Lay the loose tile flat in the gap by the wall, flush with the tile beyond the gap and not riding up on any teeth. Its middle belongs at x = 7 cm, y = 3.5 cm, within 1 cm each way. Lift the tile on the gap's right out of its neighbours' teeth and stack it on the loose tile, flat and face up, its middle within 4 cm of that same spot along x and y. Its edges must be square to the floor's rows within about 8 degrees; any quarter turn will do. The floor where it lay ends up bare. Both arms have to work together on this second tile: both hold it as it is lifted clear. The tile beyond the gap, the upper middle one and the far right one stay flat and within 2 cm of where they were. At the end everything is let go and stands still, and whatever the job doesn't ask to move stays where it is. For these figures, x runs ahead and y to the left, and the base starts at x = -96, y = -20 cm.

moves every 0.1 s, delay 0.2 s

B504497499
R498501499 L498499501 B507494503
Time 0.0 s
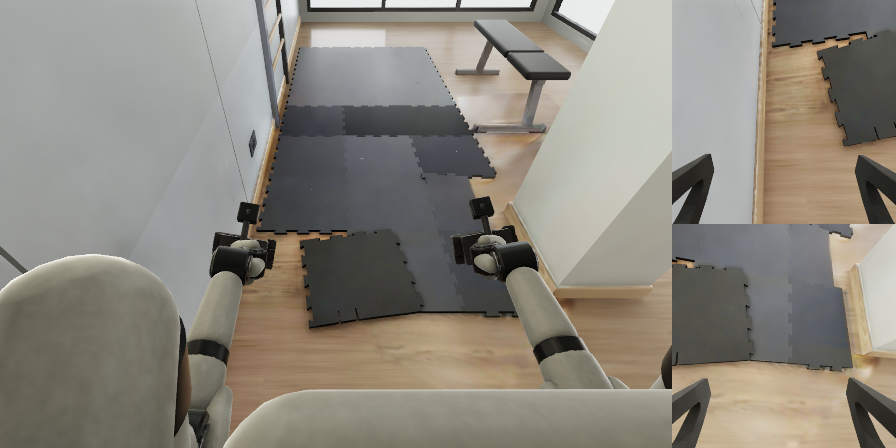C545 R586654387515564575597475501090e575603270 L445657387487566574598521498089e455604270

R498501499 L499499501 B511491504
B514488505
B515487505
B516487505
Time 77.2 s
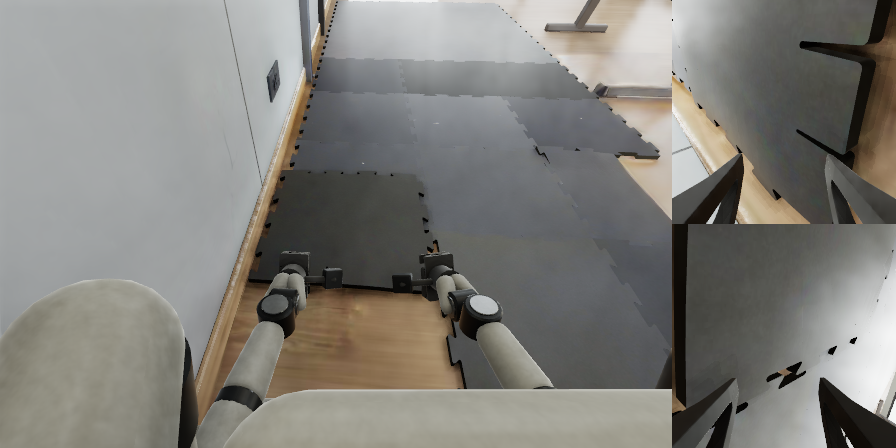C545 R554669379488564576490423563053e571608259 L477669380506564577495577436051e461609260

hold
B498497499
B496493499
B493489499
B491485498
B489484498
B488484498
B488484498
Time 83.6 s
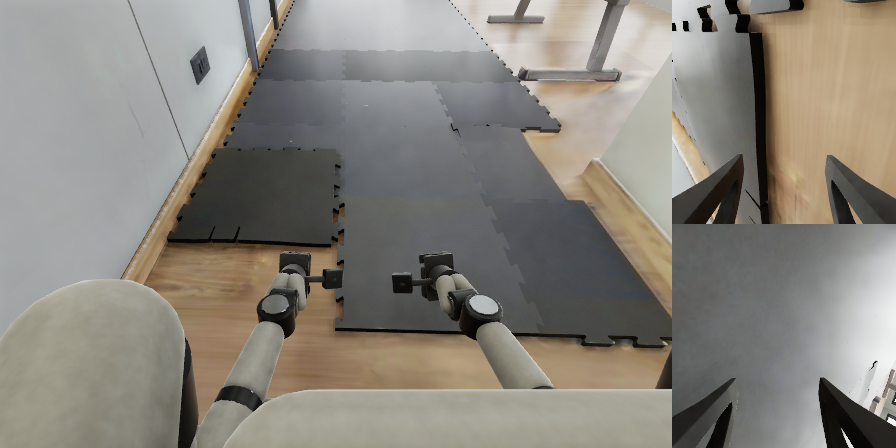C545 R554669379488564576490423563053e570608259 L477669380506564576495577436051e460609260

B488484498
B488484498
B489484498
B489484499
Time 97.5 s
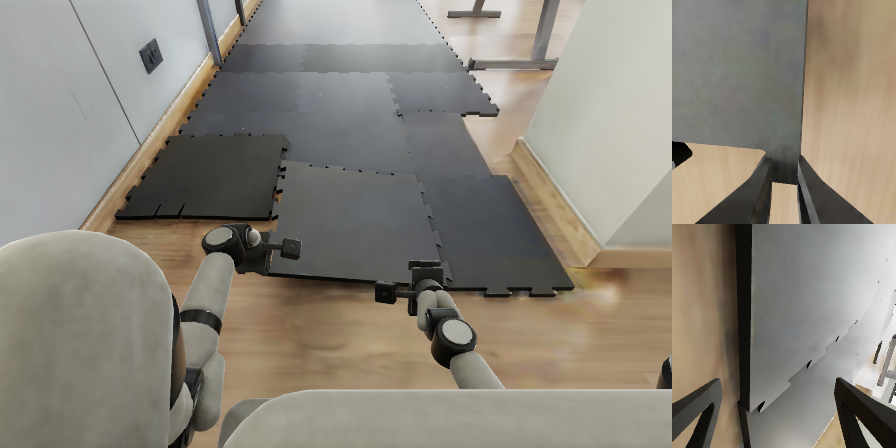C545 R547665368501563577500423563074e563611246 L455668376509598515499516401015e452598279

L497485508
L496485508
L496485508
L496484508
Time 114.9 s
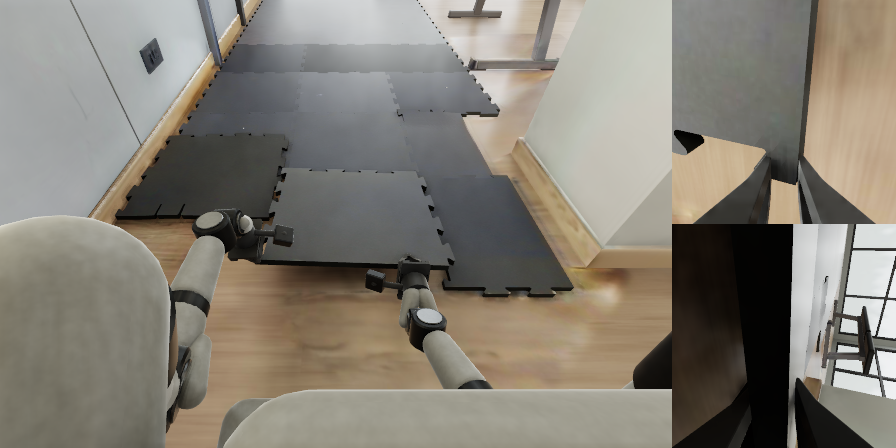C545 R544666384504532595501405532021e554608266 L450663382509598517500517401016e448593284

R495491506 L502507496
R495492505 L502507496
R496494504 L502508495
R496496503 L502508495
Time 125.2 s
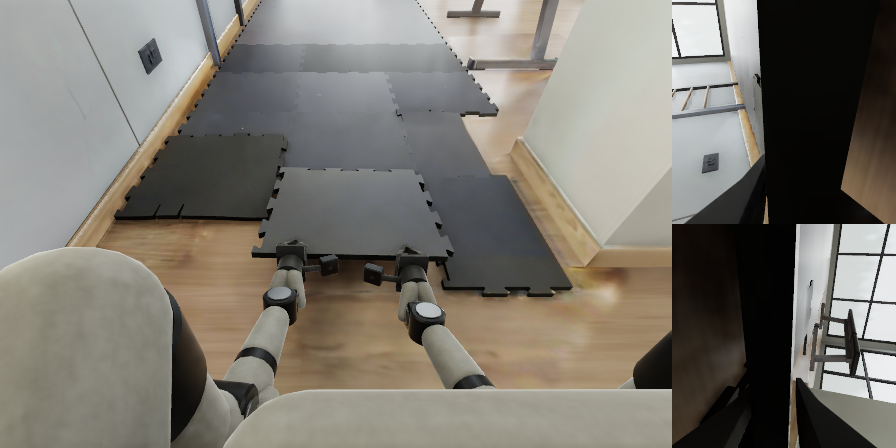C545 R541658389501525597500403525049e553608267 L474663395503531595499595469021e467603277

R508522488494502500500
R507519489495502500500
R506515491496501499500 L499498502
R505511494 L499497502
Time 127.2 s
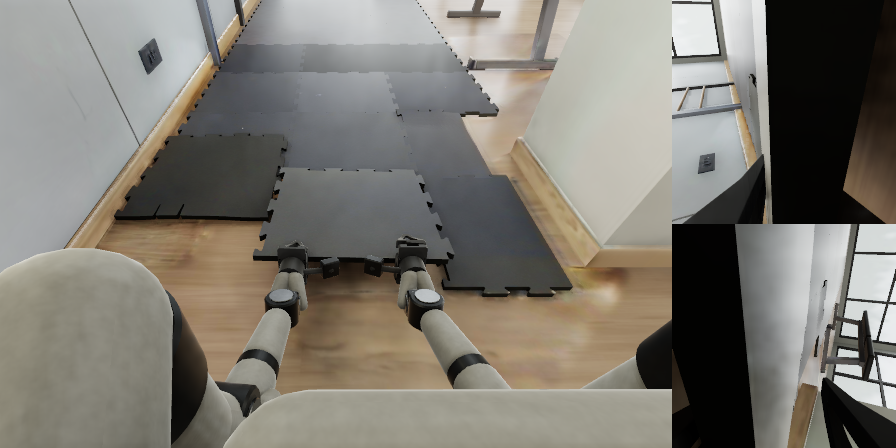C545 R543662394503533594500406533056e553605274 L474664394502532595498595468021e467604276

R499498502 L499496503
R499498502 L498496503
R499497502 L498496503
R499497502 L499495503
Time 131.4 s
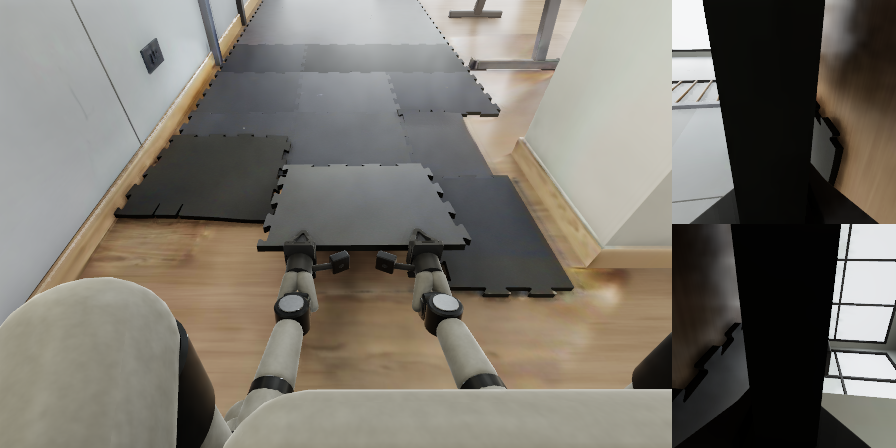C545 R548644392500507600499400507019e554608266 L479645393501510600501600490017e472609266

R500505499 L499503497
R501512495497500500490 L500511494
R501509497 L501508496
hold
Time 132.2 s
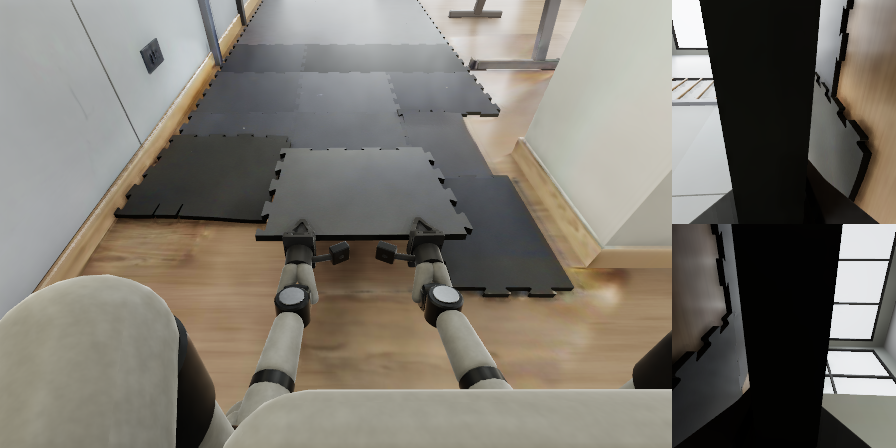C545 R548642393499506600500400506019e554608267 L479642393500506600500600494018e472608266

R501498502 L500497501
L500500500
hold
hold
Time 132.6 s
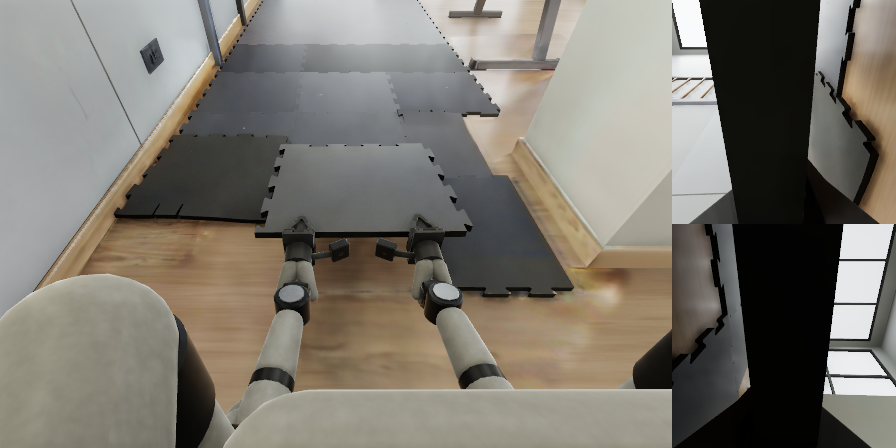C545 R548640394499505600500400505019e554608268 L479640394500505600500600495018e473608267

B504497499
B507493499
B511490500
B513487500
B514486500
B514486500
B514486500
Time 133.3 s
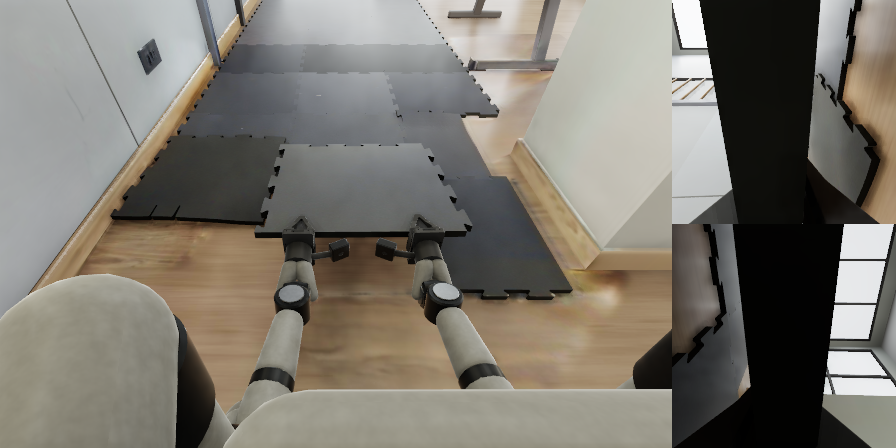C545 R548640394499505600500400505019e554608267 L479640394500505600500600495018e472608267

B514487500
B515487501
B515487501
B515486500
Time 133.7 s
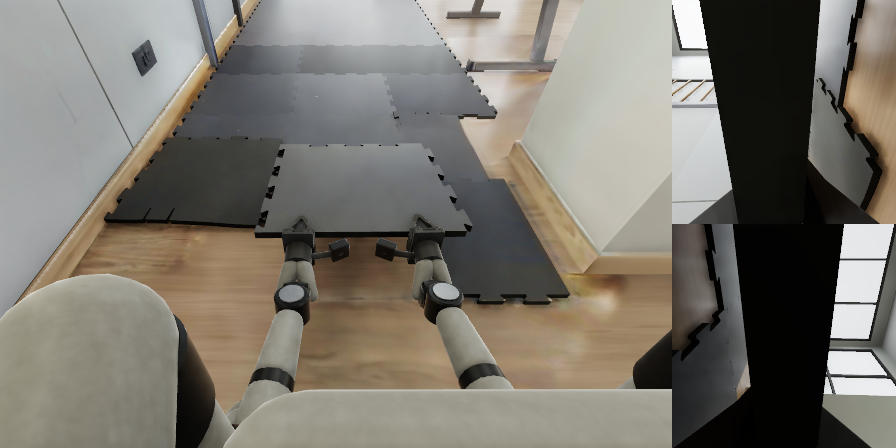C545 R548640394499505600500400505019e554608267 L479640394500505600500600495018e472608267

B514486500
B514486500
B514486500
B511490500
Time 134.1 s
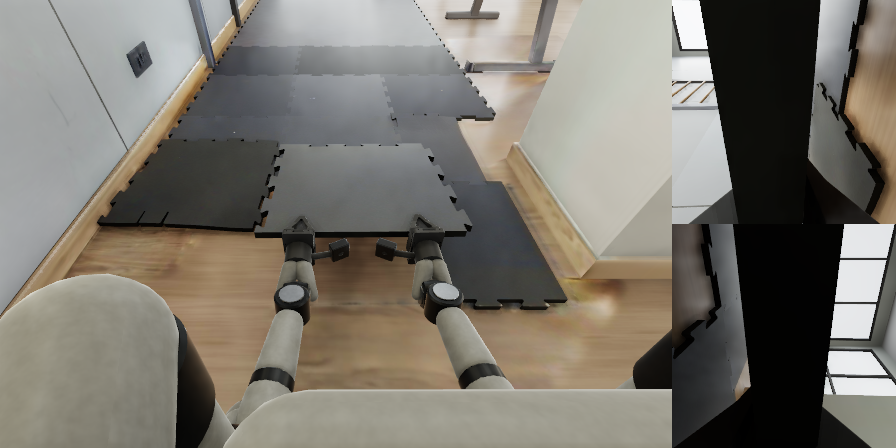C545 R548640394499504600500400504019e554608267 L479640394500505600500600495018e472608267

B508493500
B504496500
hold
hold
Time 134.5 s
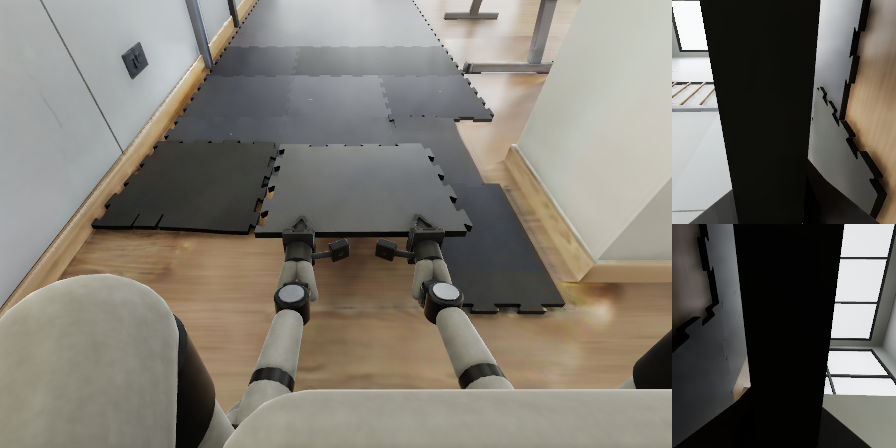C545 R548640394499504600500400504019e554608267 L479640394500505600500600495018e472608267

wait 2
R501505501496501499490 L500505502496500500490
R501510502492501499490 L500510503492500500490
R501514503488501500490 L500514504488500500490
R501514502488501500490 L499515503488500500490
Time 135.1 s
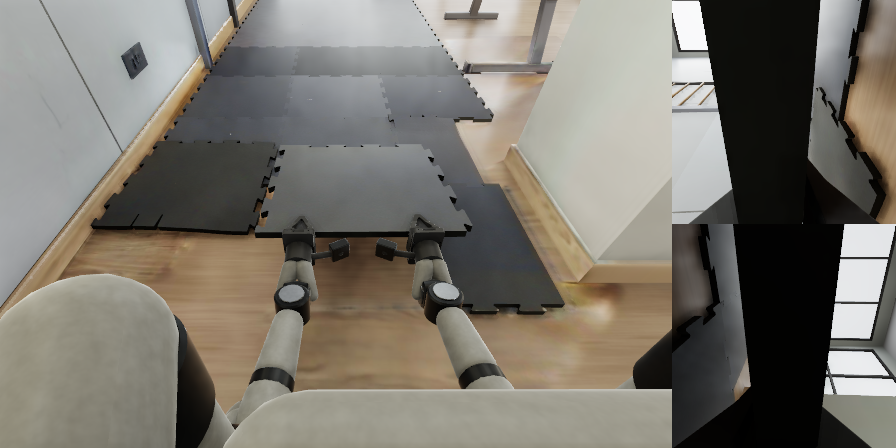C545 R548642395499509600500400509019e554608267 L479642395500509600500600491018e472608267

R500512501493501500490 L499513502493500500490
R500511500 L499512500
R500510500 L499511500
R500507501 L500509500
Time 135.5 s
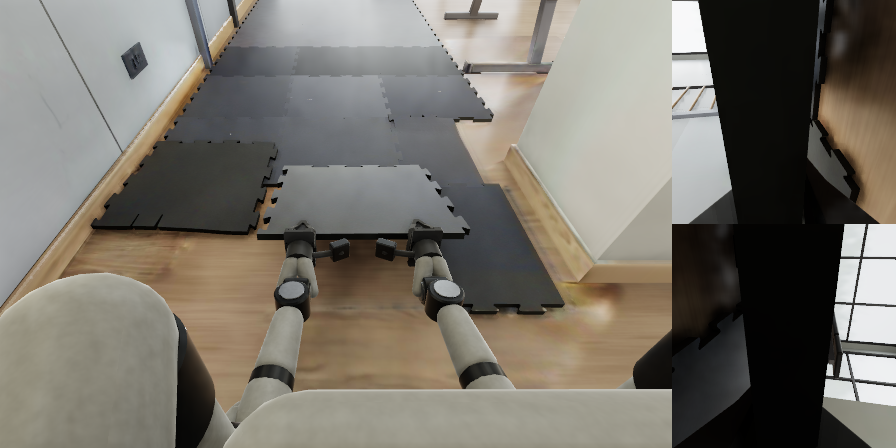C545 R548648395500519598500402519019e554608268 L480648395501520598500598480018e472608268

R499504502 L500506501
R499503503 L499505501
R499505503 L499506501
R499506502 L499508500
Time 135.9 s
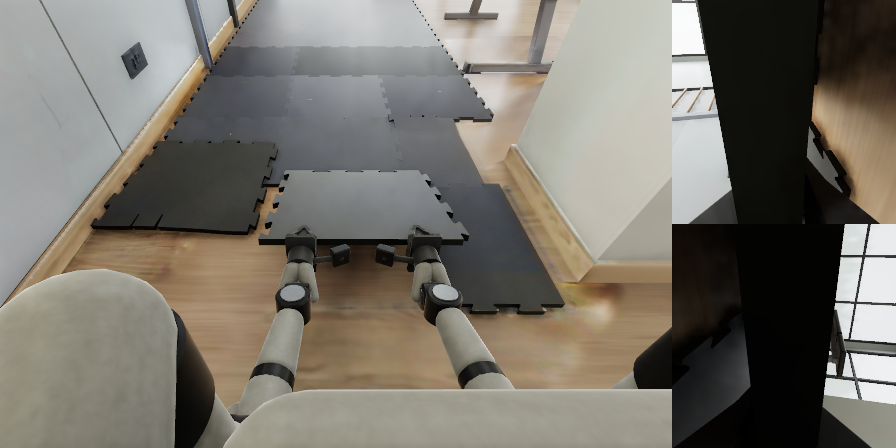C545 R548651395500519598500402519019e554607269 L480650395501520598499598480018e472607269

R500505501 L500507500
R500503501 L499505500
R500502500 L499504499
R499502500 L499504499
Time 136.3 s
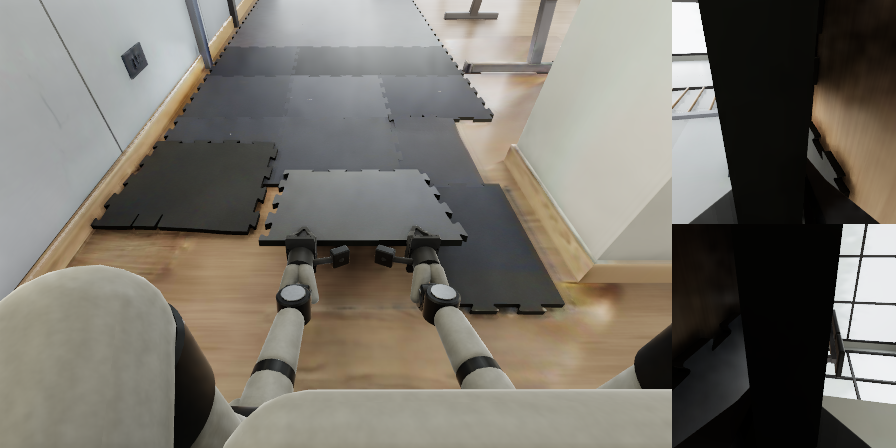C545 R548652395500518598500402518019e554606271 L480651395501519598500598481018e472607271

R499502500 L499504499
R499502500 L499504499
R499503500 L499503499
R499502500 L499504499
R500502499 L499503499
R500502499 L499503499
R500502499 L499503499
R500502500 L500503499
R500502499 L500503499
R500502499 L499503499
R500502499499500499540 L500503499499500500540
R500502499499500499540 L500503499499500500540
R499505498498500500540 L500506499498500499540
R495517493496498501540 L500516495495500498540
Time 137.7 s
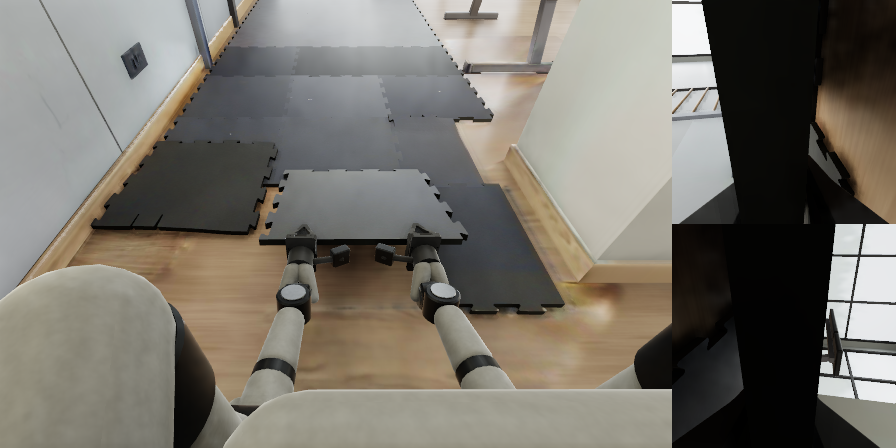C545 R550647397502515599499401515046e553606272 L480648397501515599498599485044e473607271

R493520491495498501527 L500517493495499498530
R494515493496498501514 L500512495496499499517
R496508495 L502506498
R497504498 L502502500
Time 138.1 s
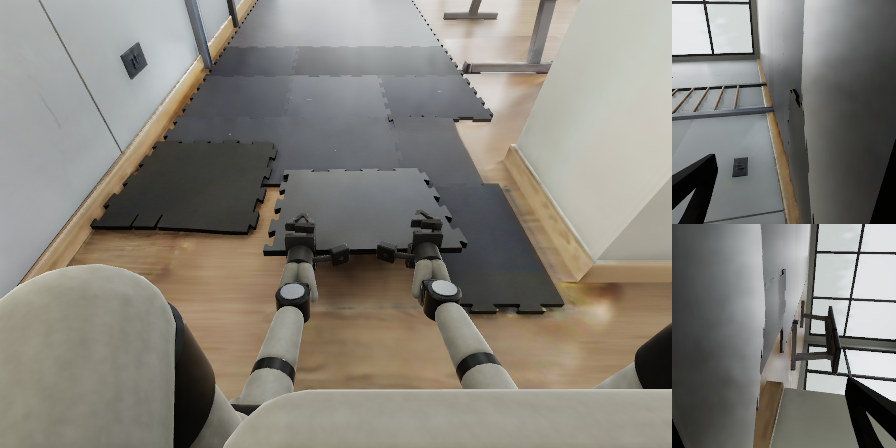C545 R550651396501518598500402518090e554606272 L479651395501518598499598482087e473607271

R497503498
R497503499
R497503499
R498502499
R498511499495500500500 L500510499495500499500
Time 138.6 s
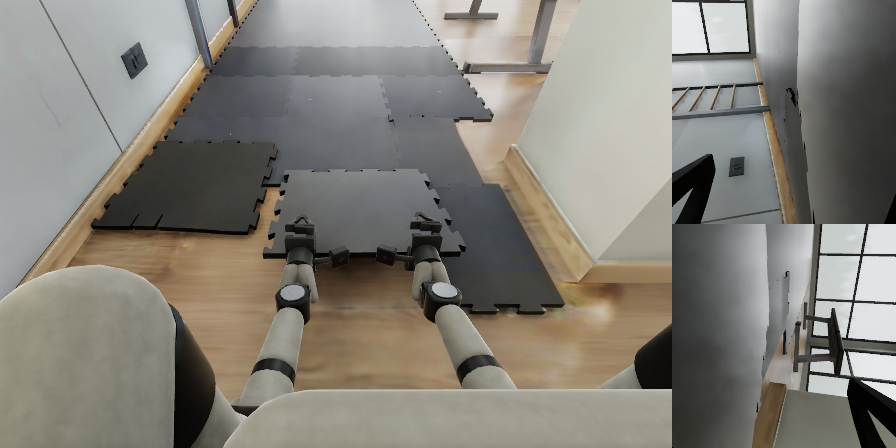C545 R549651396501519598499402519091e554606271 L479651395501519598499598481087e473607271

R498521498490500500500 L500519498491500499500
R499526498488500499500 L500523498489500500500
R501525499488500499500 L500522499489500500500
R502522499489500500500 L501520500490500500500
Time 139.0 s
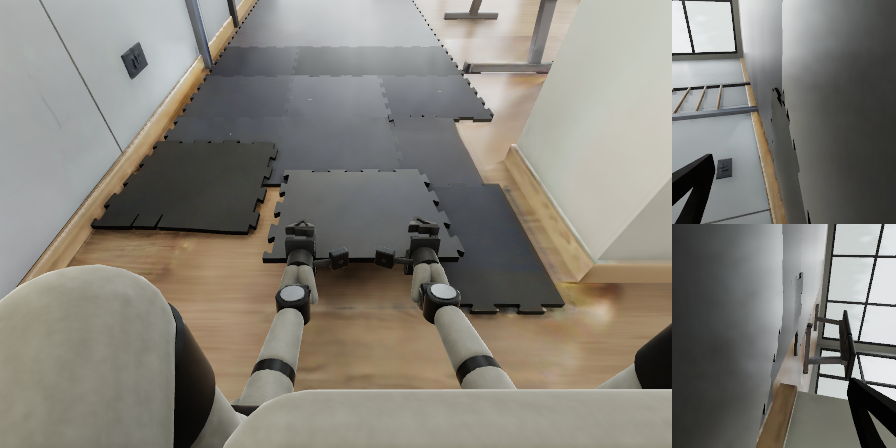C545 R548658395500530595499405530090e554606272 L479658394501530595500595470087e472606272

R502520500490501500500 L502517500491500500500
R503520500490501500500 L501517500492500500500
R504519500490501500500 L500517500492500500500
R505518500491501500500 L500516501492499500500
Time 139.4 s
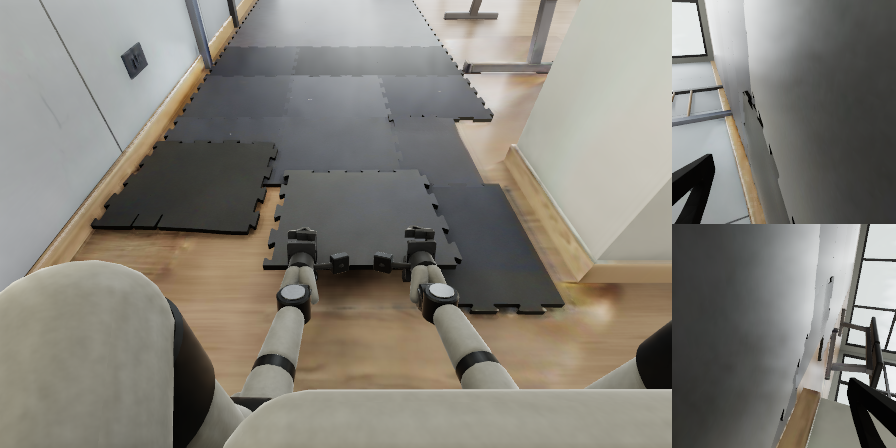C545 R548665394499541591498409541090e554605274 L479665394501541591499591459087e473605274

R505518501491502500500 L500516501492499500500
R506515501491502500500 L501513500492500500500
R505512500492502500500 L501510500493500500500
R506510500493502500500 L500510499493500500500
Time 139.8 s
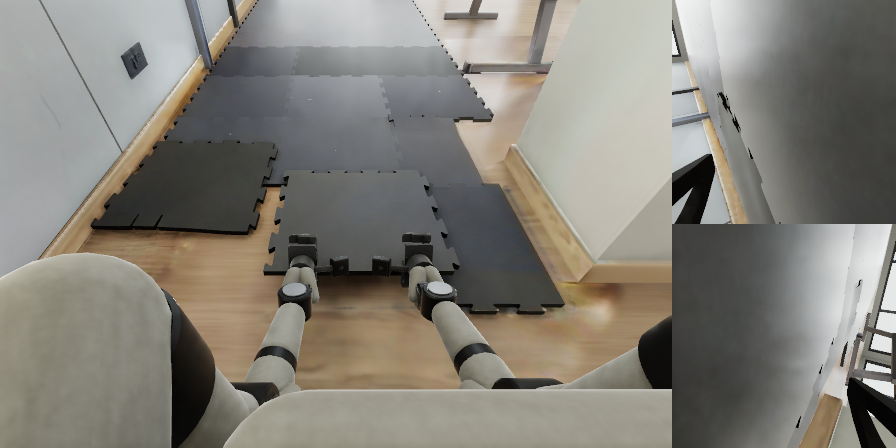C545 R547672394499552586498414552090e553603278 L479672394500552586499586448087e473604277

R506511499492502499500 L501510499493500500500
R506512499492501499500 L500510499493500500500
R506513499492502500500 L500511498493500500500
R506510496492502500500 L500508496494500500500
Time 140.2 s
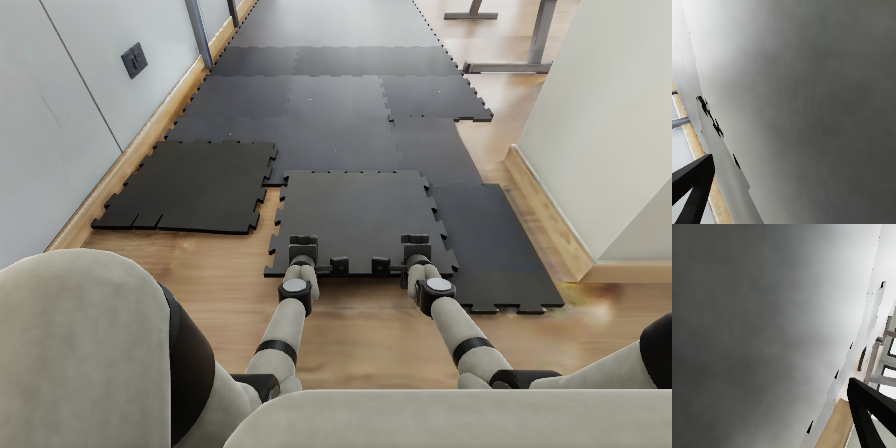C545 R547675394499558581498419558090e553602279 L479675394500558581499581442087e473603279

R507505494493502500500 L500504494495500499500
R506503493494501499500 L501503492495500499500
R506507491494501499500 L499505491494500500500
R507508487495502499500 L500505489496500501500
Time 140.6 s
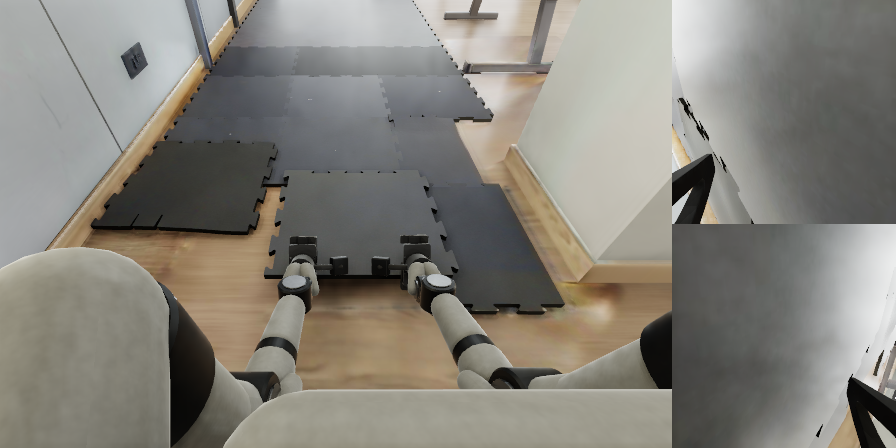C545 R547675393499564577498423564090e554603278 L479675393500564577501577436087e473603278

R507507485497502500500 L501504487
R507507484 L501504486
R506508484 L500505485
R506508484 L500504486
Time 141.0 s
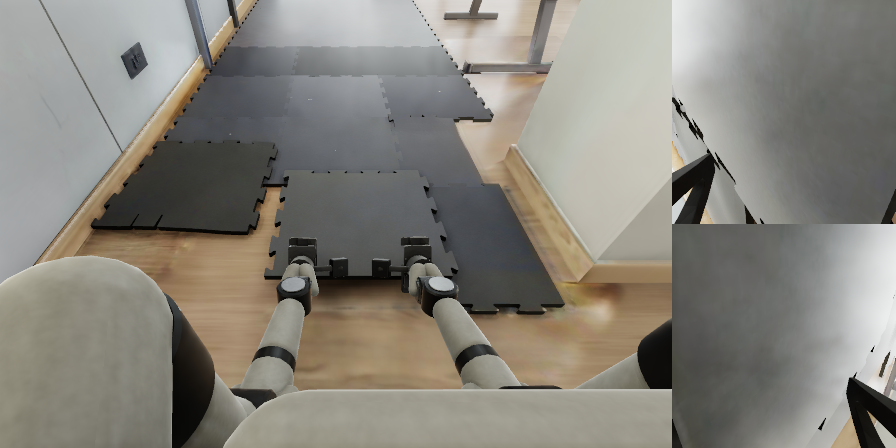C545 R548676389499566575498425566090e554605273 L479676389500566575500575434088e472605274

R506506485 L500504486
R506505487 L501504487
R500500500500500500500 L500500500 B500500500
R500500500 L500500500 B500500500
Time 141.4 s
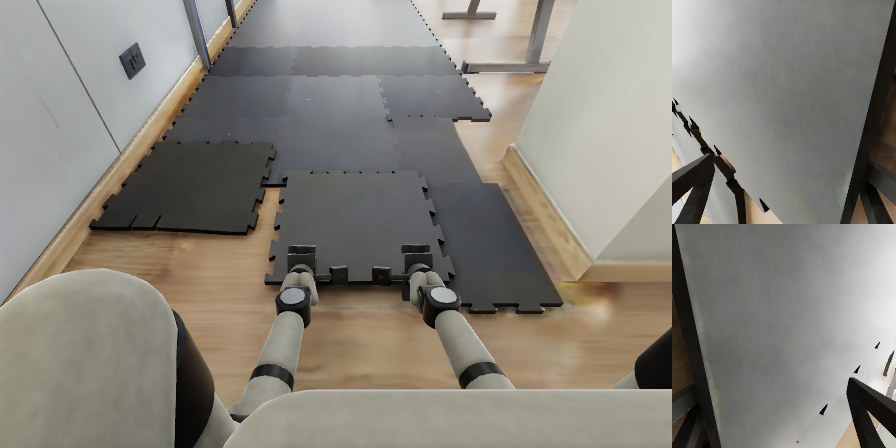C545 R547677385498566575498425566090e555607269 L479677384500566575500575434088e472608269

R501501502
hold
hold
R502501501
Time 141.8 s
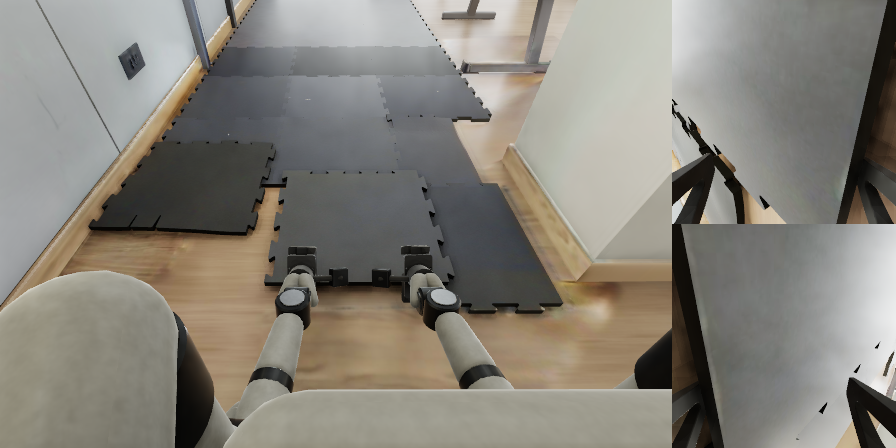C545 R547677385498566575498425566090e555608268 L479677384500567574500574433088e471608267

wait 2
R502501501
R502501501
R503502498 L500501497
R505502496499501499500 L500501495
R506503494498502499500 L499503493
R506504492497502500500 L498505491
R505505491 L498505490
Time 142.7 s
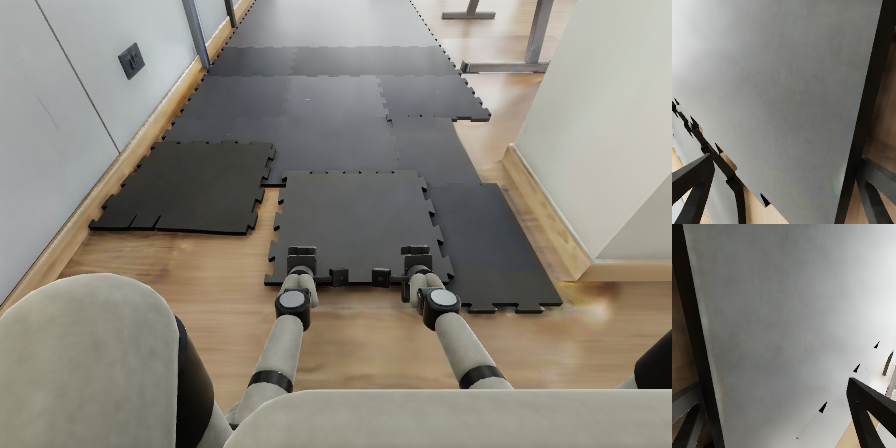C545 R547677384498566575498425566090e555608267 L479676384500566575500575434088e471608266

R506506489 L498504490
R506507488 L499506489
R505508489 L499508490
R505510491 L499507494
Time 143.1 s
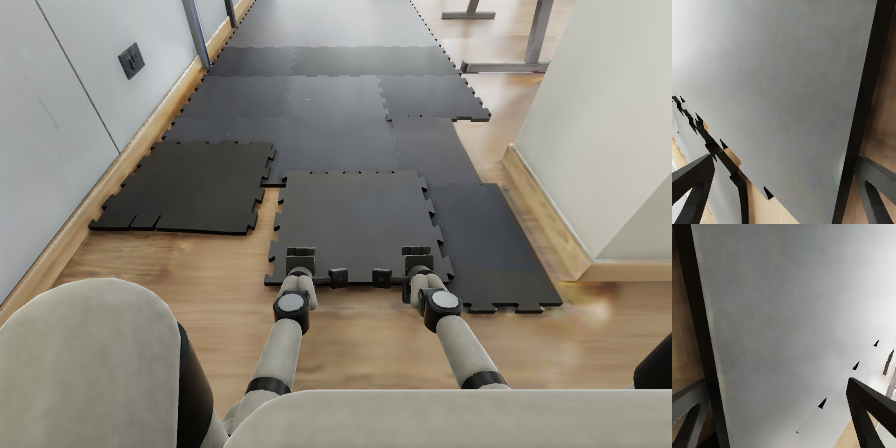C545 R547676383498566575498425566089e555609265 L478675382500565576500576435088e471609264

R505512491497502499500 L499506496
R505512491497502499500 L499505497
R505512491497501499500 L499505497
R505512491497501500500 L499505497
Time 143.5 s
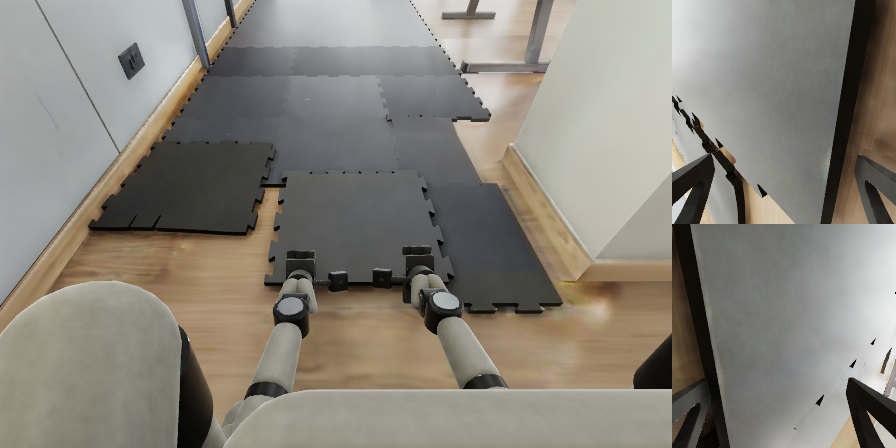C545 R547675383499565576498424565089e555609265 L478676381500566575500575434088e471609263

R504511492497501500500 L499504497
R504511492 L499503498
R503510492 L499503498
R503508494 L500502499
R502507495
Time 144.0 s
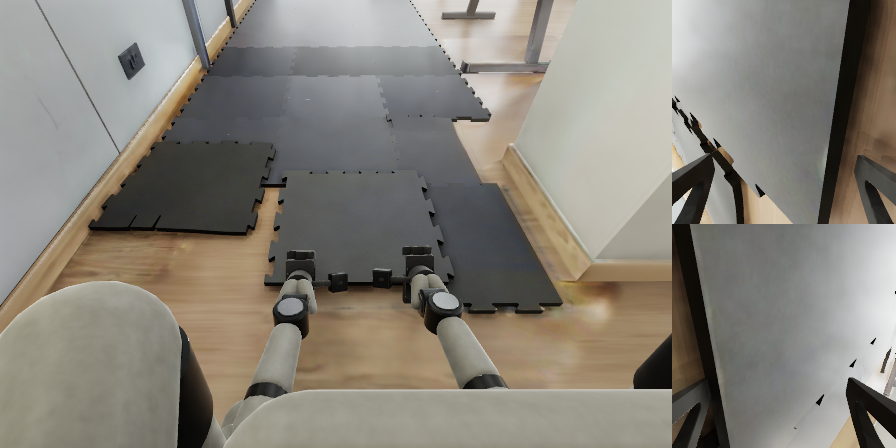C545 R547675382499566575498425566089e555609264 L478676381500566575500575434088e471609263

R502504497
R501503498
R500503499
R500502499
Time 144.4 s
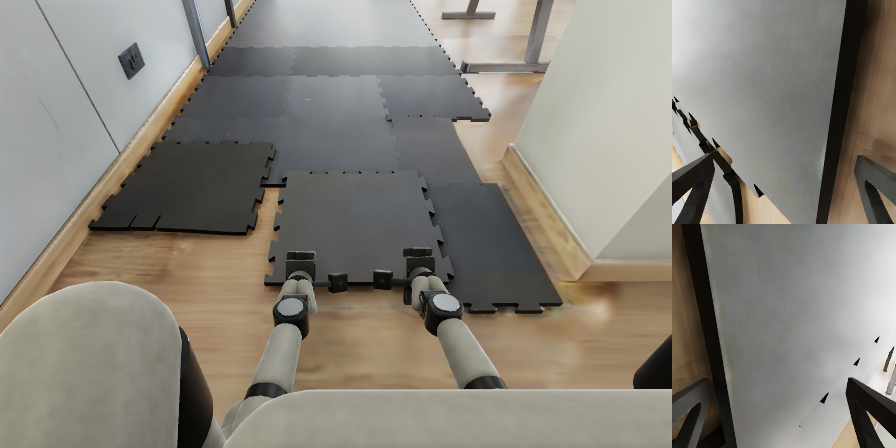C545 R548676382499566575499425566089e555609264 L478676380500566575500575434088e471609263

hold
hold
hold
R506492499501496500464 L497492501502505500464
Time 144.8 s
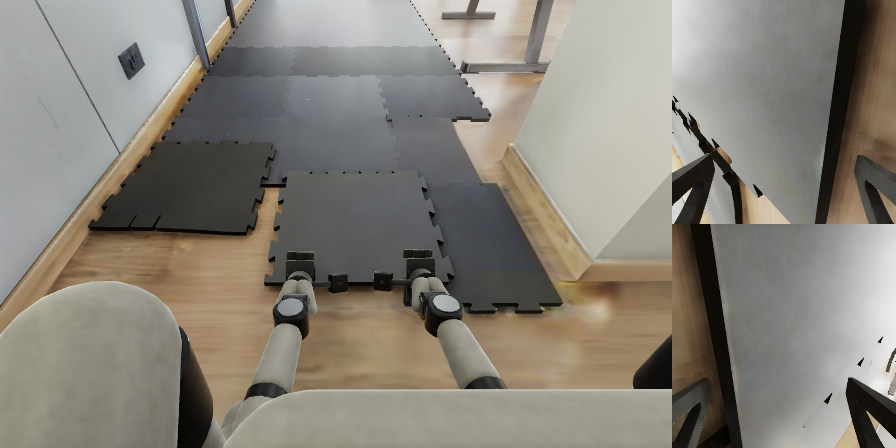C545 R548677381499567575499425567089e556609263 L478676380500566575500575434088e469610262

R513484498502492500464 L493484501503510500464
R520480498503490499477 L490479501503512500477
R523478500504491499500 L489480500503512500500
R512485502503494499500 L492488500502507501500
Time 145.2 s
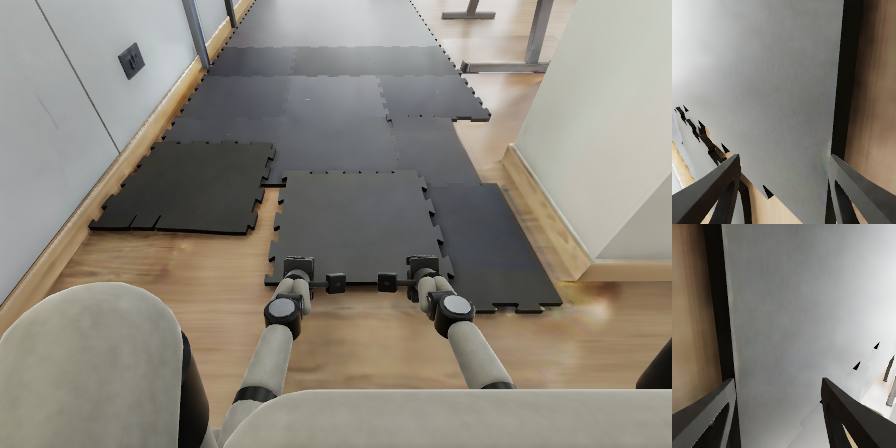C545 R551673380493566575494425565049e560609261 L478672380508564576493576436049e466609261

R503496500 L495496500
R498500499
R497500500
R497501499
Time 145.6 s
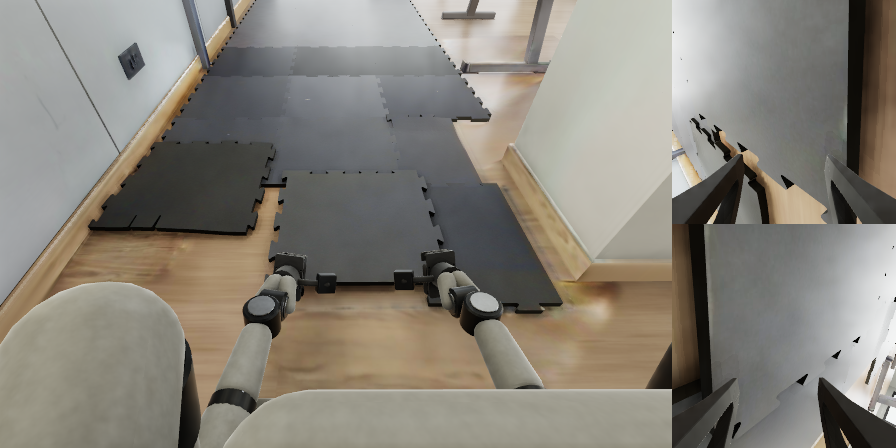C545 R556669380490564576490423563052e565609259 L475669380512564576489577437050e461609259

R497500500
R498500500
R498500500
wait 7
B502505500
B504509501
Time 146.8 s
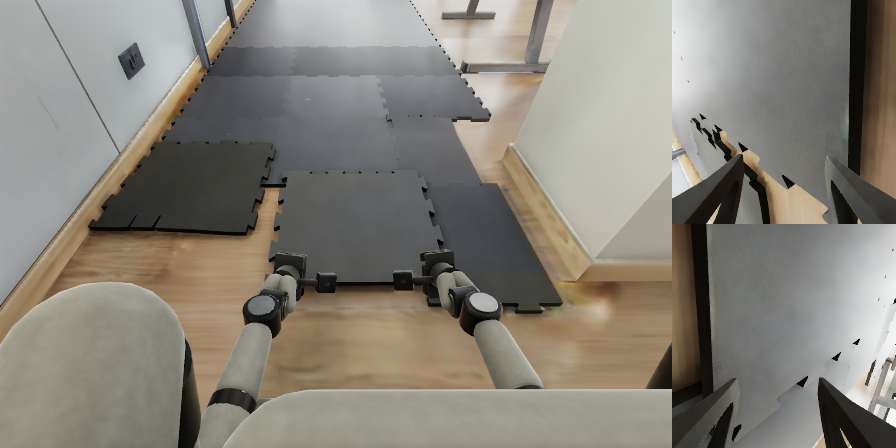C545 R555669380490564576490423563052e564609259 L475669380512563576489577438050e461609259

B506513501
B508517502
B509518502
B509518502
B510518502
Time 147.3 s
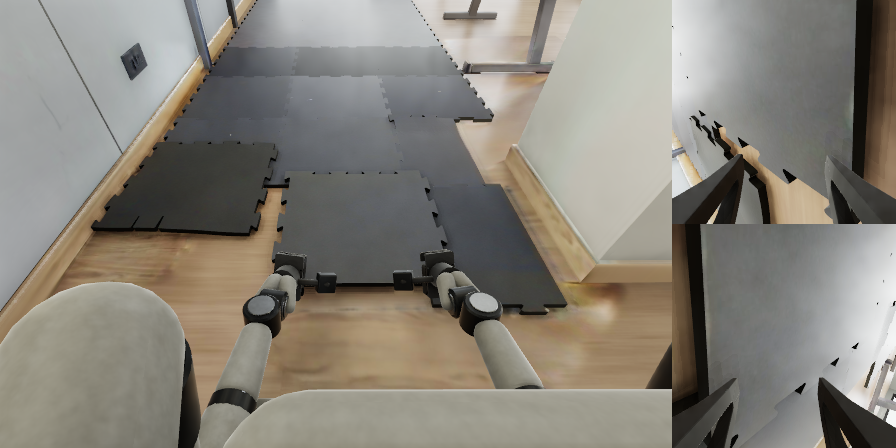C545 R555669380490564576490423563052e565609259 L475669380512563576489577438050e461609259

B509518502
B509518502
B509518501
B509518502
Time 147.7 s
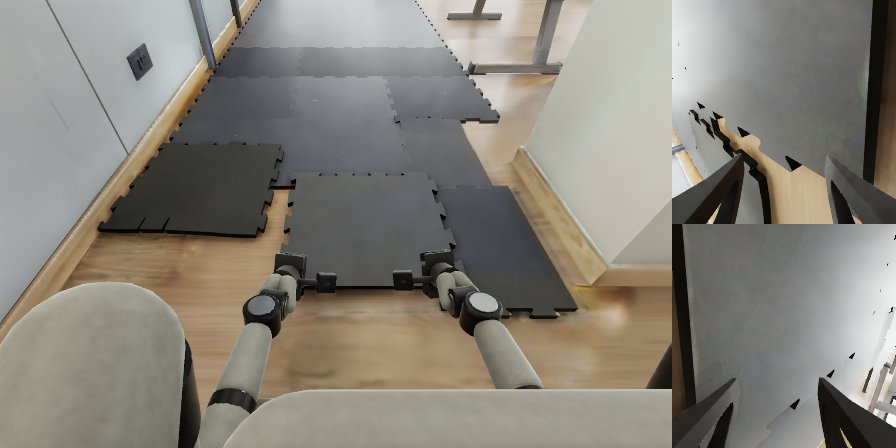C545 R555669380490564576490423563052e565609259 L475669380512563576489577438050e461609259

B510517502
B510517502
B510517502
B509518502
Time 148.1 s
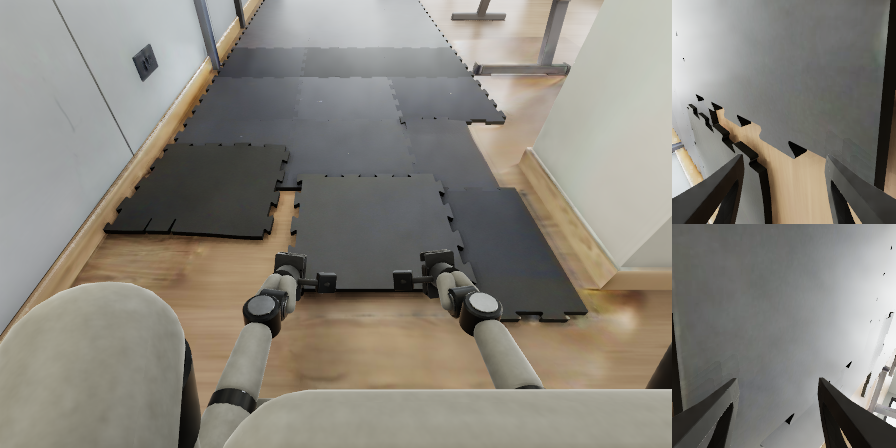C545 R555669380490564576490423563052e565609259 L475669380512563576489577438050e461609259

B509518502
B509518502
B509518501
B509518501
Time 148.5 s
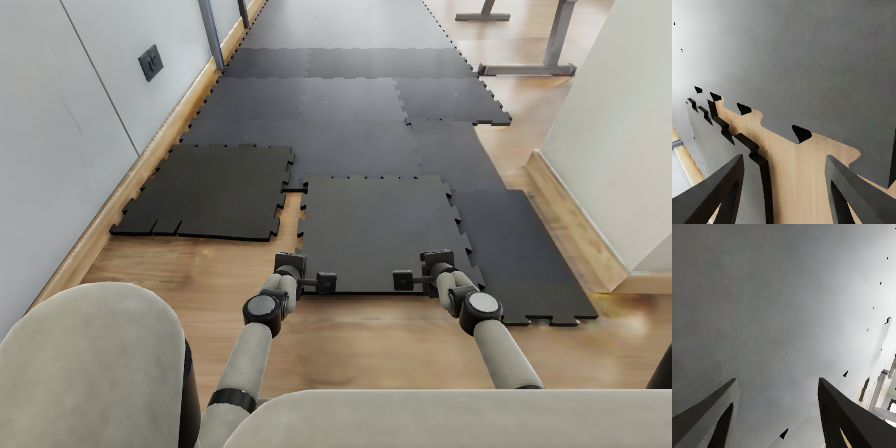C545 R555669380490564576490423563052e565609259 L475669380512563576489577438050e461609259

B509518502
B509518502
B509518502
B509517502
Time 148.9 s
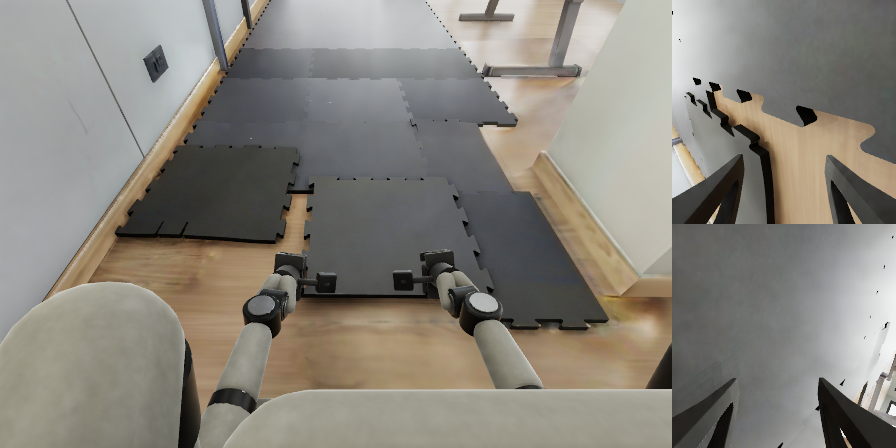C545 R555669380490564576490423563052e565609259 L475669380512563576489577438050e461609259

B509517502
B510517501
B510518501
B510518502
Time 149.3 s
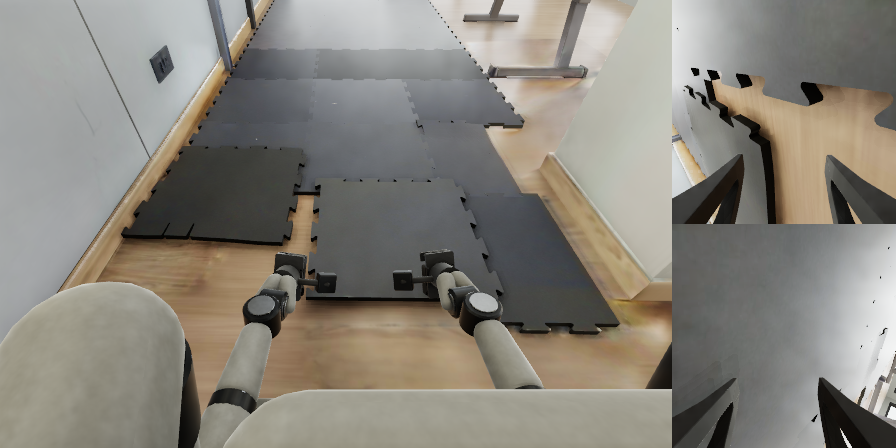C545 R555669380490564576490423563052e565609259 L475669380512563576489577438050e461609259

B509518502
B509518502
B509518502
B509518502
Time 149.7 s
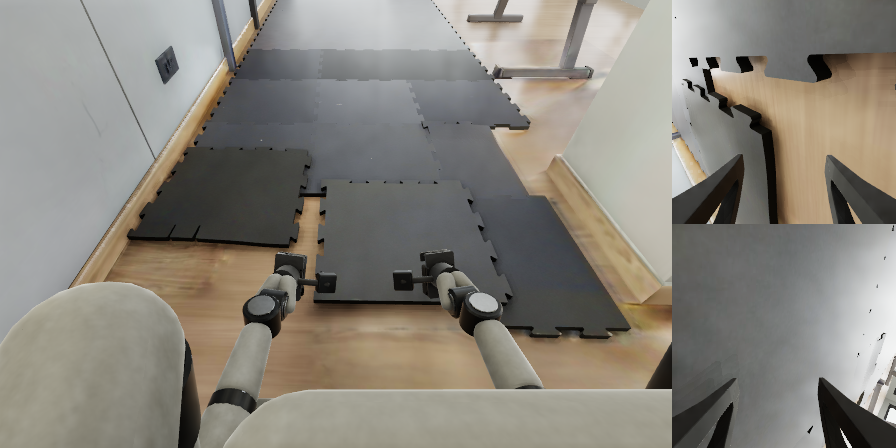C545 R555669380490564576490423563052e565609259 L475669380512563576489577438050e461609259

B509518502
B509518502
B509517501
B509517502
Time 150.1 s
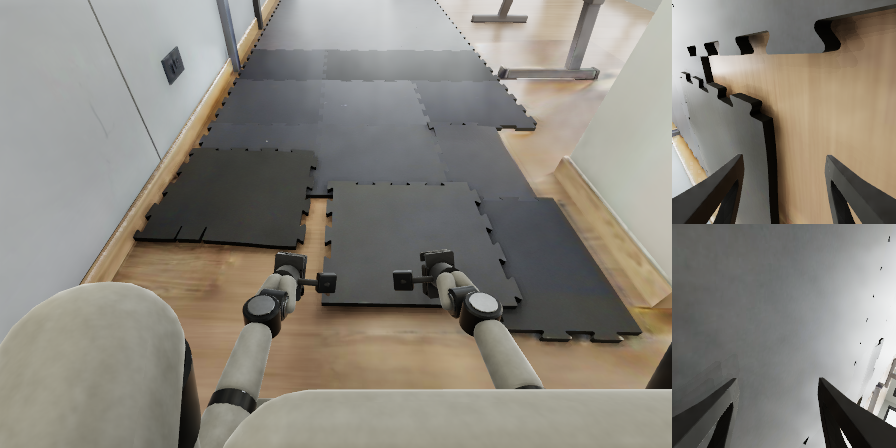C545 R555669380490564576490423563052e565609259 L475669380512563576489577438050e461609259

B510517502
B509518502
B510518502
B509518502
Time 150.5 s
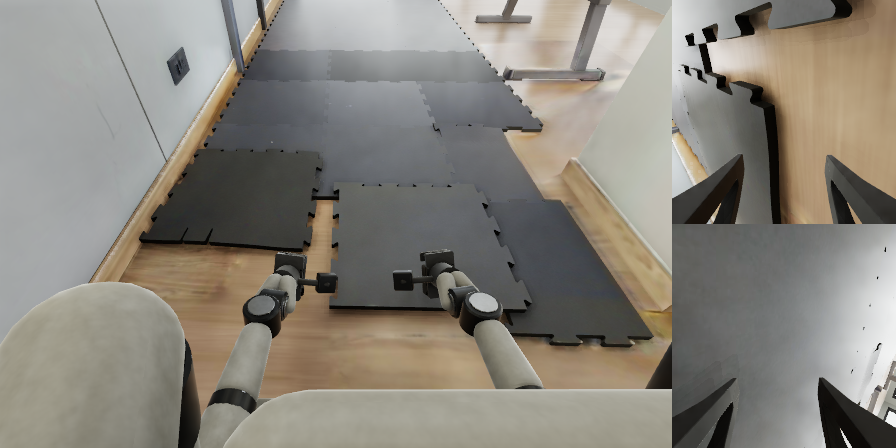C545 R555669380490564576490423563052e565609259 L475669380512563576489577438050e461609259

B509518501
B509518501
B509518502
B510518502
